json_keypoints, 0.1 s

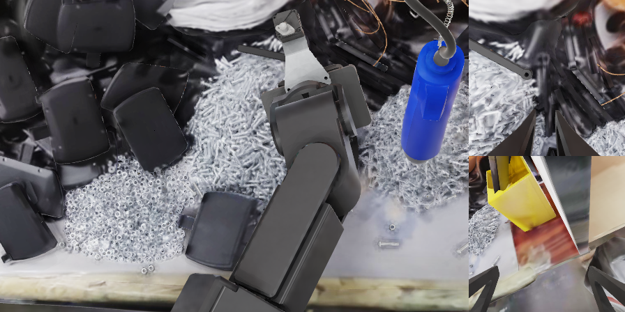R 441 -238 65, 77 0 -63, -33 -86 -39, 99. L 690 41 32, 51 -1 -86, 25 -96 16, 21. Camera 306 11 1139, 27 11 -96, 3 -99 -10
{"right": {"points": [348.1, -237.0, 141.0, 460.4, -186.2, 88.4, 421.6, -288.9, 41.7]}, "left": {"points": [628.8, 42.5, 135.3, 695.3, 21.6, 35.6, 685.2, 60.4, 29.0]}}

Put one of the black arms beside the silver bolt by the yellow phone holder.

{"right": {"points": [347.2, -237.5, 139.0, 459.6, -186.8, 86.4, 420.7, -289.4, 39.8]}, "left": {"points": [627.8, 34.7, 139.0, 695.2, 12.9, 39.9, 685.3, 53.1, 33.2]}}
